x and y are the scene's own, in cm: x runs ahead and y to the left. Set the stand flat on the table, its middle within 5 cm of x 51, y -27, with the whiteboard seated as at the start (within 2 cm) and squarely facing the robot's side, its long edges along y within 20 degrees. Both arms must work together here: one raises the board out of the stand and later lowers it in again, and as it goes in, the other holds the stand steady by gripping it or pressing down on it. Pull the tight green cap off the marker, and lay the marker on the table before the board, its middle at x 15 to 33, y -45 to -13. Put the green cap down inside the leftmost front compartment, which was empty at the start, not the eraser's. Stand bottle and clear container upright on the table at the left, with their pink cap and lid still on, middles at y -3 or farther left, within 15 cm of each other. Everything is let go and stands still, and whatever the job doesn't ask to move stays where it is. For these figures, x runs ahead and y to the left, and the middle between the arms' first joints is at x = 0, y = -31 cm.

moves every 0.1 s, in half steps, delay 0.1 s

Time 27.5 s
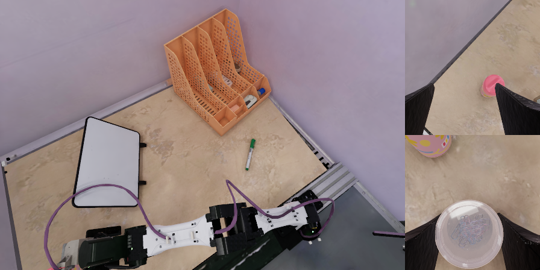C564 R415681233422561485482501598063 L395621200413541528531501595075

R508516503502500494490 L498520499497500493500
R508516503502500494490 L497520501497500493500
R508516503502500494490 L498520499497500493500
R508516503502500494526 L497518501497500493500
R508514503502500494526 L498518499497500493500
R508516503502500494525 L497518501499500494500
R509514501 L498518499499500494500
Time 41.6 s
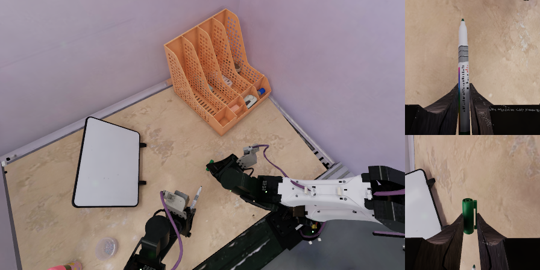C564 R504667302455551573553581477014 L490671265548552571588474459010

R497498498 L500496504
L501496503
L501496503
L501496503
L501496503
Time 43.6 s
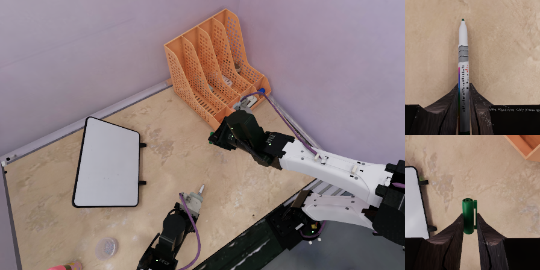C564 R506653328450566557582557506014 L491681269539553575589498455010

R539504543491422428490 L497508505503496502490
R544508547490422430490 L496510502
R551518551490424430490 L496510502
R553526555489426431490 L496512500
R555534551489430434490 L496514500
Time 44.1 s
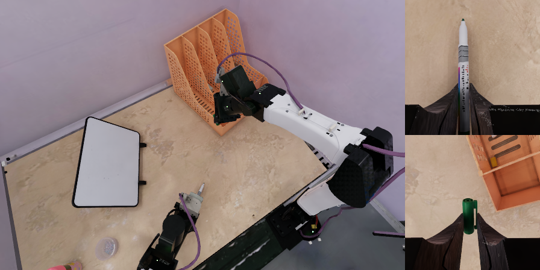C564 R512651346462585537587520545014 L491680270539552576590499456010

R553538550489434439490 L496514500
R546534532489446450490 L496514500
R540526518490458460490 L496514500
R533518500491474473490 L496514500
R523508493492484483490 L496514500
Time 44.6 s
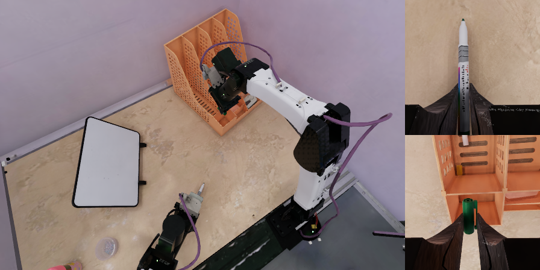C564 R517655354473593526575503566014 L491680270538552576590499456010

R514504492493494489490 L497514498
R510504495493498493490 L498510499
R507504497494500494490 L499506497
R508508495494500494490 L500508496
R508508495493502496490 L500508496
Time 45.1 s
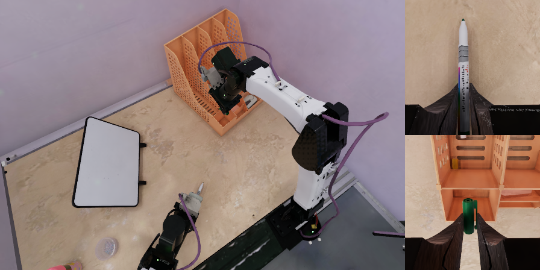C564 R518655353474593525572501569014 L490681271537551577590500457010

R507508497493502496490 L500508496
R507508497493502496490 L500506496
R507508497493502496490 L500506496
R505508496493502496490 L500508496
R505508496493502496490 L502508494
R505508496493502496490 L502508494
R503522495493504496490 L500506496496500502525
R502538494492506495490 L500506496496500502525
R499554490492506497490 L499484487496500502523
R497566486492508497490 L496460481
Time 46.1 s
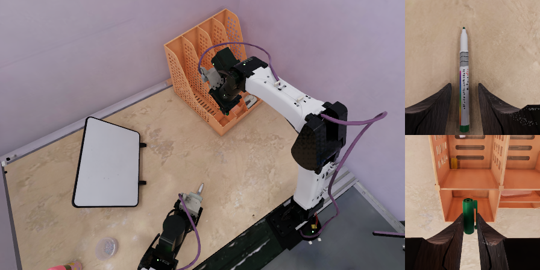C564 R519658353476594524572501569014 L490681270537552577590500457034

R497578486492508497490 L469428471500494496500
R493574493496508500490 L446400466505486489500
R491574499497506501490 L405404464512472477525
R491576499 L374426463512462470525
R491572499 L363454454512458463518
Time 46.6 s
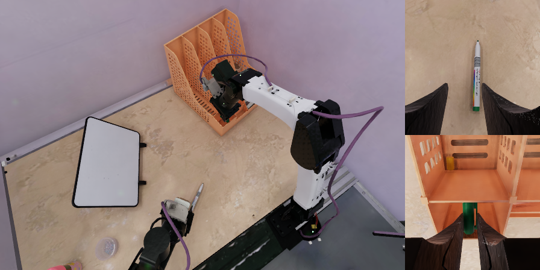C564 R520670351477595521574502568014 L474662266527538588596497472059

R491564499 L371460454512458458500
R491548499 L385452454517458454500
R491538499 L392446453519460451500
R492526497 L397448457523460448500
R493522496 L397456457522460446500
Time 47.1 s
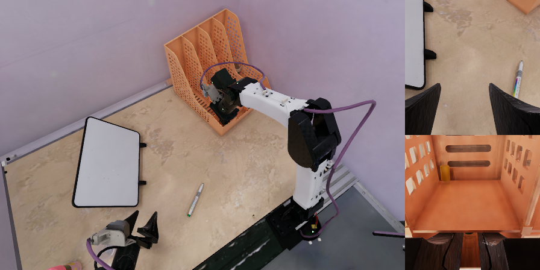C564 R520675352477595522574502568014 L446651259500518598597476504059

R498512496498502499490 L399468465522462446500
R503502499501500498490 L397470476525464445500
R503502499501500498514 L396468489528464449500
R503504499501500498512 L395462498533466452500
R499484494498502499511 L422468503529476462500
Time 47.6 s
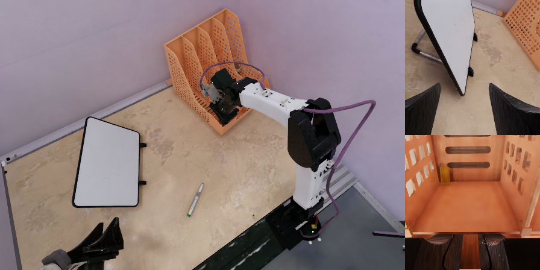C564 R520675352477595523574502568026 L423649254472509596581449528059

R492466490497504501500 L445464505527482472500
R495424490 L477460507523494486500
R495382492501504503500 L493454507521500497500
R493360489499502502500 L498468506514502497500
R495356478494500501500 L501480503509502496500
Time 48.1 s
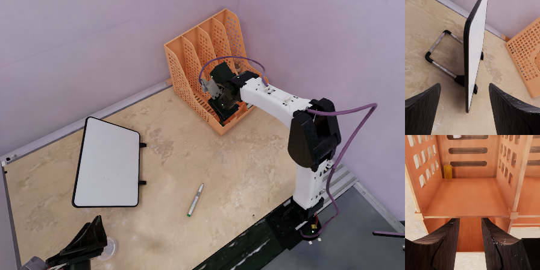C564 R518662354476594524574502568026 L418646255467504594575440529059

R461386461498486511519 L501484503507502497500
R426424444501470522519 L501486503
R386484426502454530514 L502490501
R355512423507444538500 L502490501
R332530430512440545500 L502490501
